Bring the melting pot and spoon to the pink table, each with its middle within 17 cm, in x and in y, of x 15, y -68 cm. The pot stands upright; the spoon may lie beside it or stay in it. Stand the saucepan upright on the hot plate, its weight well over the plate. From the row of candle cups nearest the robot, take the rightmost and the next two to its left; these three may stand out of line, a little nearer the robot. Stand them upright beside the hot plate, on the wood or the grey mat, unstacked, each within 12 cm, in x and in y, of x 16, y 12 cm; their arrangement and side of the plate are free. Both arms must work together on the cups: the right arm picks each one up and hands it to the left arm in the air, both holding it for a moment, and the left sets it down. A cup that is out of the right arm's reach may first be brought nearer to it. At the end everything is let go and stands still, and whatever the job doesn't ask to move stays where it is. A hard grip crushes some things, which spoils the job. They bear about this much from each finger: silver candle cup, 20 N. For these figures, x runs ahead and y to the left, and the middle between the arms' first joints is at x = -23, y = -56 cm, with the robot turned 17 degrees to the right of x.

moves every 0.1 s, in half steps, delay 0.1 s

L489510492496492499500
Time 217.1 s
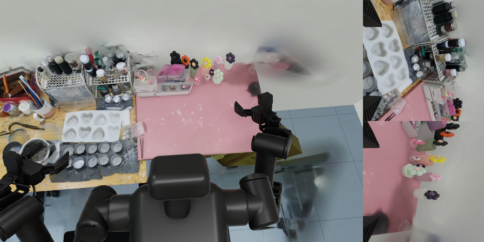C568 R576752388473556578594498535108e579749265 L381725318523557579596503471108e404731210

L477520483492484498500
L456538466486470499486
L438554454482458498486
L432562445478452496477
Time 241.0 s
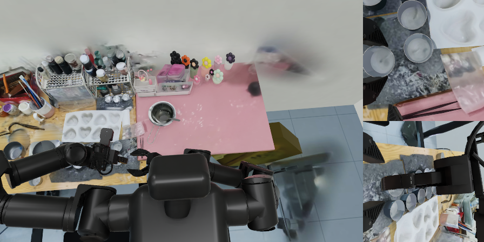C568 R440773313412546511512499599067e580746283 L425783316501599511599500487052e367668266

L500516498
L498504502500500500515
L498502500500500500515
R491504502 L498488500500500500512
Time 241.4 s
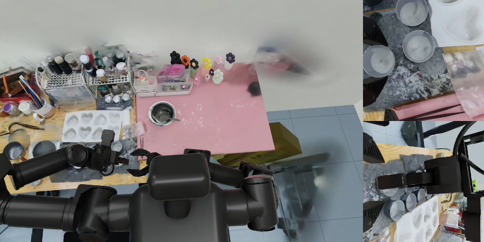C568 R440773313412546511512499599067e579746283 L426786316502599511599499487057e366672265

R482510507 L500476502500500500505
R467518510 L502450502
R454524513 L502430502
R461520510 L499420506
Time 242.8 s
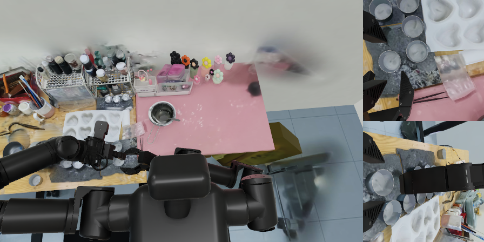C568 R430778316412546511512499599067e570748285 L425764317502599511599499488066e371651262

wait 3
R491506502
R481514504
R471520504
R462524504
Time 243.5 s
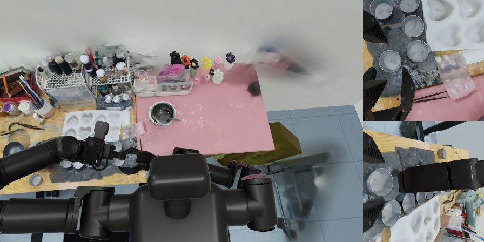C568 R428780317412546511512499599067e568748285 L425764317502599511599499487066e371651262

R471518504498500500495
R481510502498500500495
R491502502500500500491
R498500500500500500491e501494515
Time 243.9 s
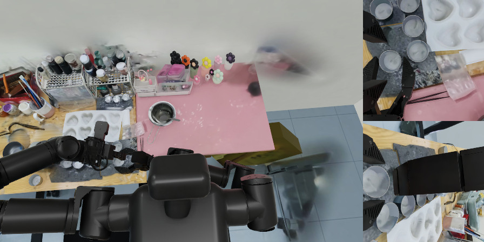C568 R422783317412546511512500599062e563749286 L425764317502599511599499487066e371651262

R500500500500500500491e505494515
R504502503502500498491
R504498503500500500491
R502496500500500500491
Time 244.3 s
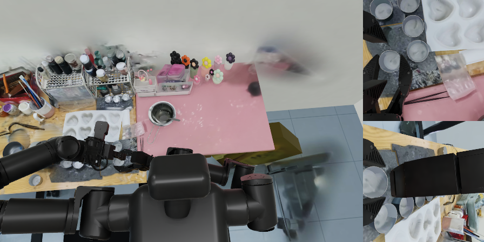C568 R422783317412546510511499599052e563748287 L425764317502599511599499487066e371651262

R502476502500502500491
R501458504500502500495
R500438508500502502495e499492522
R500430510502502500495e497490526
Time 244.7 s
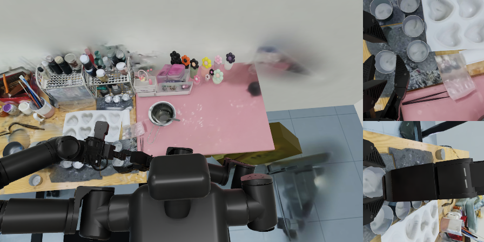C568 R422778316412546510511500599051e563748288 L425764317502599511599499487066e371651262

R500444512504500501506
R498460510
R502482509
R501488506
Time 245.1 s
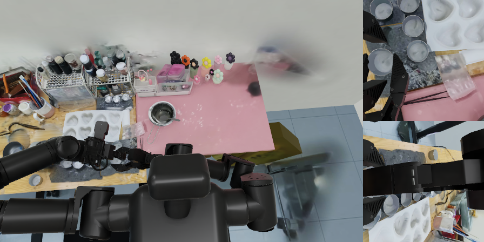C568 R422769316412546510511499599051e562746291 L425764317502599511599499487066e371651262

R500496508
R500496508
R500496508
R501496506
R501498504
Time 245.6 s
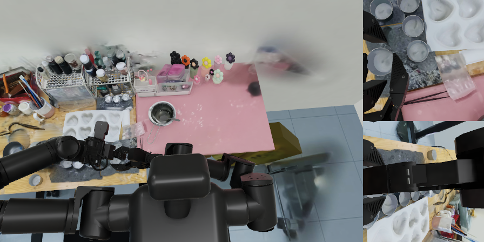C568 R422768317412546510511499599051e562746291 L425764317502599511599499487066e371651262

hold
hold
L500514498
L502526498
L505534497
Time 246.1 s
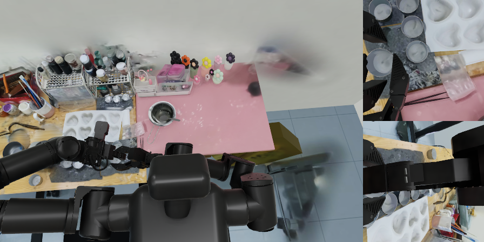C568 R422768317412546510511499599051e562746291 L425767317502599511599500487066e371653262

L502536498
L498524500500500500495
L498510500500500500495
L500504502500500500491
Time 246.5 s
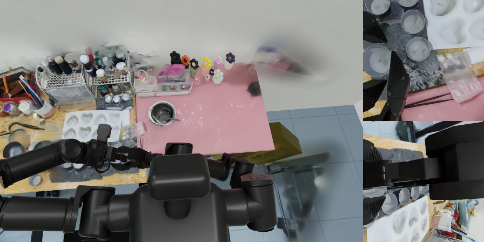C568 R422768317412546510511499599051e562746291 L426771317502599511599500487064e370657264

L500502502500498500491
L500502502500498500491
L500502500500500500491
L500500500500500500491
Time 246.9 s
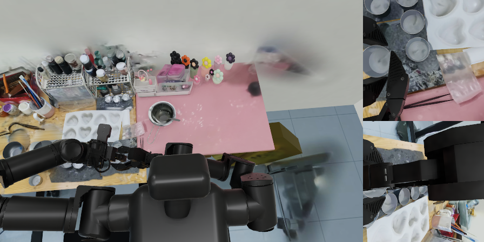C568 R422768317412546510511499599051e562746291 L426771317502599511599500487053e369657264

L500500500500500500491
L500500500500500500495
L500500500500500500495
L500500500500500500495
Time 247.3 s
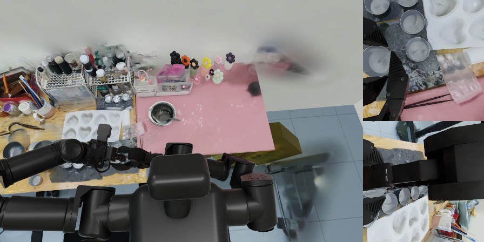C568 R422768317412546511511499599051e562746291 L426771317502599511599500487052e369657264

R500500500500500500516 L500500500500500500506
R500502500500500500516
R513502499500500500513 L485498503
R523500497500500500505 L471496504
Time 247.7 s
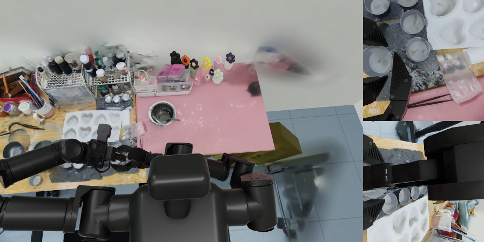C568 R422768317412546511511499599064e563746291 L426771317502599511599499487052e370657263

R544504493e547494502 L434492505502496502500
R559508490e564492497 L408488501500492502500
R564522485 L381488492500480502500
R556530475 L369492481502472502500
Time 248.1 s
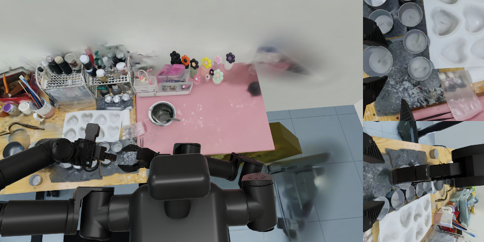C568 R432768317412545512512499599066e572745291 L412770317502599510600499491052e372649258

R540530476 L363496469502466502500
R527526479 L364496466500462502500
R512514484 L364498466500462502500
R505510487 L362498465500462502500
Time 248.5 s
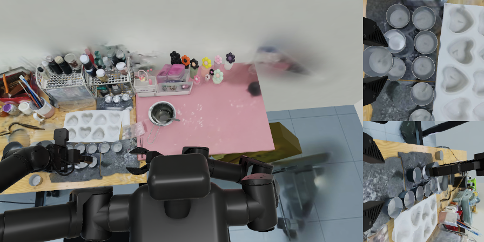C568 R439772315412546512512499599066e580744288 L386769311499599511599499514052e377640249

R498504489 L363498463500462502500
R498504489 L363496463500462502500
R499502494 L363496463500464502500
R501502496 L361496463500464502500
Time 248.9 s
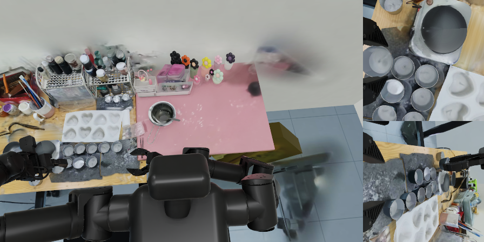C568 R439773314412546511512499599066e581744288 L358768305496599510592499539052e378639246

L363498461500462502500
L365498462500462502500
L365502462498468502500
L365506464498472502500
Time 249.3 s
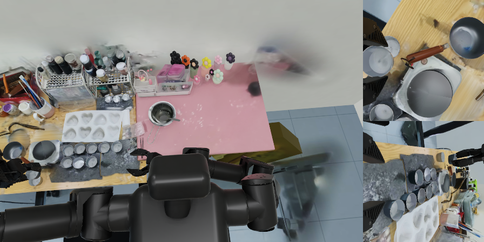C568 R439773314412546511512499599066e581744288 L328768296494599509577499564052e374645249

L390524471500482502500
L413536478502492502500
L454554486
L477562493
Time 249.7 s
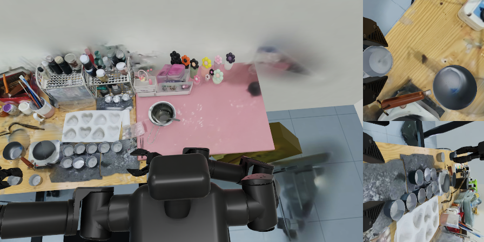C568 R439773314412546511512499599066e581744288 L311774292493599508572499570052e369655253

L496558499
L498550500
L498530502
L498516500
